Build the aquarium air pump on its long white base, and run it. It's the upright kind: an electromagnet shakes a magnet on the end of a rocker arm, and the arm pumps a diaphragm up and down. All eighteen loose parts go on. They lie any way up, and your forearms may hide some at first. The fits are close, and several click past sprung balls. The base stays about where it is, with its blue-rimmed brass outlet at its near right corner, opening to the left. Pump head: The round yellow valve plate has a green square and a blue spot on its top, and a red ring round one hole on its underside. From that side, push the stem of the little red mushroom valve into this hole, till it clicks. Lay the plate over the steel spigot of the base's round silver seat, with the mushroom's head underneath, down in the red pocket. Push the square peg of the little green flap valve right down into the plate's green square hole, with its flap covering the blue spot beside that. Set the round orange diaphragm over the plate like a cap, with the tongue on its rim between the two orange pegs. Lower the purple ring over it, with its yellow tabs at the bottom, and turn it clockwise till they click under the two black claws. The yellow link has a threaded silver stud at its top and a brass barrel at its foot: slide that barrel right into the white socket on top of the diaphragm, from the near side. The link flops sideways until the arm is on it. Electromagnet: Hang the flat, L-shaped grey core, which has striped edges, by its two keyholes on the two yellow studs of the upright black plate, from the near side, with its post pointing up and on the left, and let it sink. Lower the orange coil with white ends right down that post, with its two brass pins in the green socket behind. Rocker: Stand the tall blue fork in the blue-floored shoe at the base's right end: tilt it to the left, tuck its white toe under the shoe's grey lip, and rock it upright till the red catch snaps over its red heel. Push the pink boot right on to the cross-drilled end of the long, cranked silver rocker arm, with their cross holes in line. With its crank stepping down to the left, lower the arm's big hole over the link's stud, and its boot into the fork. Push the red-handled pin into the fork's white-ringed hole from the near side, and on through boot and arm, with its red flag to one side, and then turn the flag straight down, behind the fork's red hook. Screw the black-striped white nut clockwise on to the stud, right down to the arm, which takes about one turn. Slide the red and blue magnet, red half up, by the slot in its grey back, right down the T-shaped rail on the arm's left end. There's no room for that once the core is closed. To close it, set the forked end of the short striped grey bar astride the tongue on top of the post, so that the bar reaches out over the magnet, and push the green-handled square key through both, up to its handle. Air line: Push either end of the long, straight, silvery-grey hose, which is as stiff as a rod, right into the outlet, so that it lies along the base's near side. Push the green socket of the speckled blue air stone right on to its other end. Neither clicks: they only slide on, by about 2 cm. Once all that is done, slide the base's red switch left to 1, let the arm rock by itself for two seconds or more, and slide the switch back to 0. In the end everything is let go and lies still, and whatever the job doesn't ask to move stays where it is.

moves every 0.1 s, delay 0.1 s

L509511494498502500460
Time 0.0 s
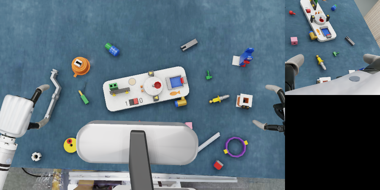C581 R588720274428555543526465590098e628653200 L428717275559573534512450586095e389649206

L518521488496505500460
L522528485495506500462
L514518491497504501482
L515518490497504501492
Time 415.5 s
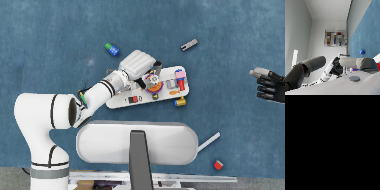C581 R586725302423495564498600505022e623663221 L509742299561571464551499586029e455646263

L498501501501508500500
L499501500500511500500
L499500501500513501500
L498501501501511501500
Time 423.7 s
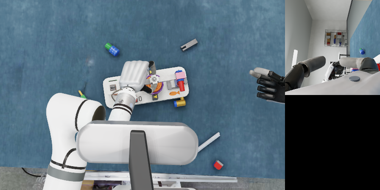C581 R586725302423495564498600505023e623663221 L510742299571571500500499600038e469650262

L499501501500493500500
L501500500500489500500
L501500501500487500500
L502500501500485499500
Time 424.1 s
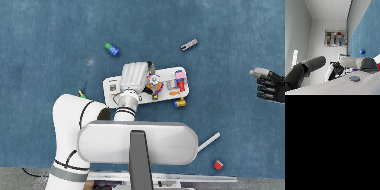C581 R586725302423495564498600505023e623663221 L509743299570571508490499599038e472651261

L501500501500483499500
L501499500500482500500
L501499500500482500500
L501500500500482499500
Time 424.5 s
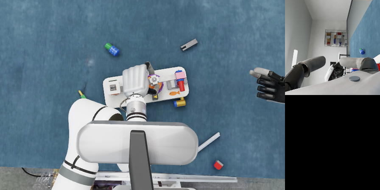C581 R586725302423495564498600505023e623663221 L510742299566571524467499594038e478654259

L500501500500482500500
L500500500500482500500
L501500500500482499500
L500500500500484500500
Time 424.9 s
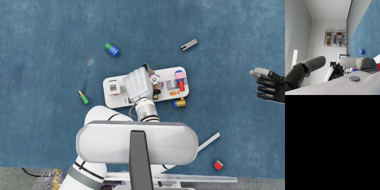C581 R586725302423495564498600505023e623663221 L510742299559571539445499584039e485658255

L500501499500485500500
L499500499500488500500
L499501499500491500500
L499501500500495500500
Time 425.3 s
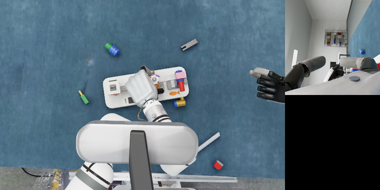C581 R586725302423495564498600505023e623663221 L510742300551571549431499573039e490661252

hold
L498501499
L498501499
L498501499
L499500499
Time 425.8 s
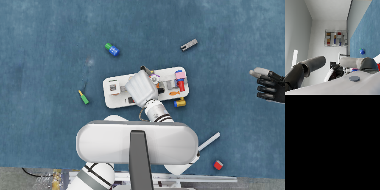C581 R586725302423495564498600505023e623663221 L510742300550571550429499571039e490662251

hold
hold
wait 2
R498505488494500495518 L496486496
R497511477489499490518 L492472491
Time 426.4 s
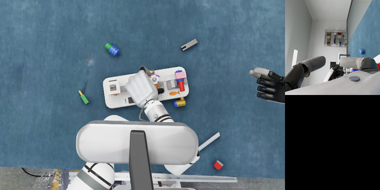C581 R586726302423497564499600503026e623663221 L510742299549571550429499571039e490661251

R498509480493497492511 L493476494
R500509482493497492500 L484486497
R499511479491498491500 L473489497
R497509479492497491500 L470489499
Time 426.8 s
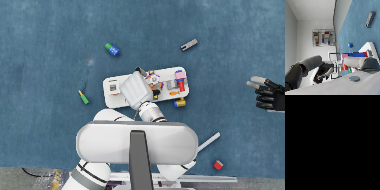C581 R585730294423513562510599490036e624657221 L505734297550571550429500571039e486654254

R498508481492498491500 L469493500
R498509480492498491500 L465496501
R498510479491497491500 L461498501
R499506486494498494500 L476499501
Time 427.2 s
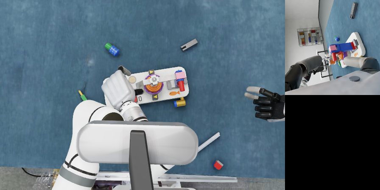C581 R583734286424530558521595479036e623653222 L491731297550571550429500570039e477650259

R499505487495498494500 L476499501e488491503
R499508483493498493500 L470498501e482489504
R497510479491497492500 L461498501
R499506487494498494500 L476499500
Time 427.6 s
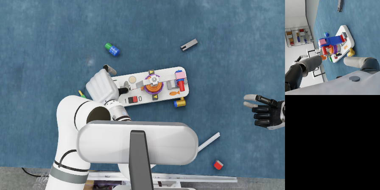C581 R582737279427544552531589468036e622650225 L478730298550571551429499571039e469647261

R499506487495498494500 L476499500
R499508484493499492500 L471499501
R497510479491498492500 L461499501
R499506487494498495500 L476500500
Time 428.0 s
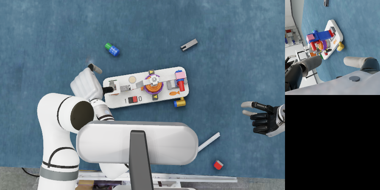C581 R582740274431554548539584461036e620649228 L469730299550570551429499571039e462645263

R498507486494498495500 L475499500
R498509483492498492500 L470499501
R496510478491497492500 L460498500
R497506486494498495500 L476500499
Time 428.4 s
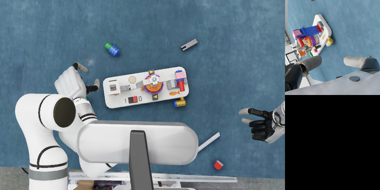C581 R581743267435565540547575454036e618649233 L457729299550570551429499571039e453643263

R498507486494498495500 L476500499
R498509483493498493500 L471499500
R497510479491498492500 L460498500
R497506486494498495500 L476500500
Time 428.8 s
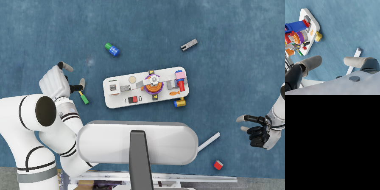C581 R580746261441574532554566448036e614650237 L446728300550571551429499571039e444640262

R497507487494498495500 L475500499
R499509483492499492500 L470499500
R497511479491498491500 L459498499
R498507487494498495500 L476500499
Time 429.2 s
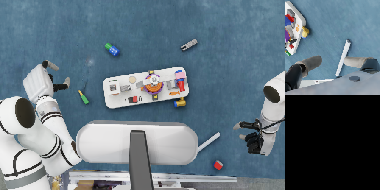C581 R579750254449583522561553442036e609654243 L433727300550571550430499571039e435637259

R498507487494498495500 L475500500
R498508483492499493500 L470499501
R496510479491498492500 L459497500
R498506487494499495500 L475499500
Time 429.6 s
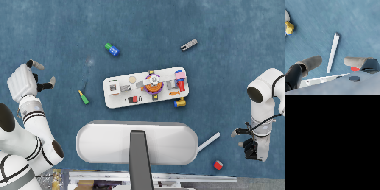C581 R578752249455588514566544439036e605657247 L424727301550571550429499571039e428634255

R497507487494499495500 L475499500
R498509483492499492500 L470499501
R496511478490498492500 L459498500
R497506486494499495500 L475499500
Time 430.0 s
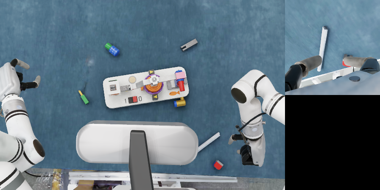C581 R577756243463593504570531436036e598662251 L412726302550570551429499571039e421631251

R498506487494499495500 L475499499
R498507485493499494500 L473499500
R497508484493499494500 L468498499
R498507487494499495500 L476499500
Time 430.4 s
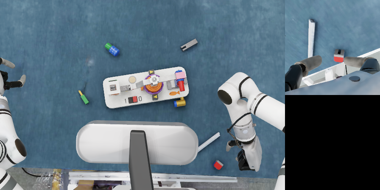C581 R576758237470595495573520434036e592668254 L402725302550570551429499571039e417629247

R499504491496499496500 L484500500
R498504490496499496500 L492501499
R498505490495499496500 L498501499
R498505490495499496500
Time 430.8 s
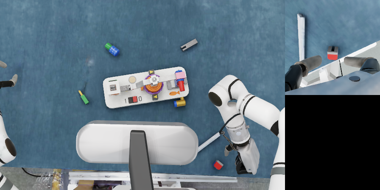C581 R576760233476596489575511434036e587672255 L397725302549571551429499571039e415629245

R499504491496500497500
R499503492497500497500e488503503
R499503493497500497500e486502503
R498504493497499497500
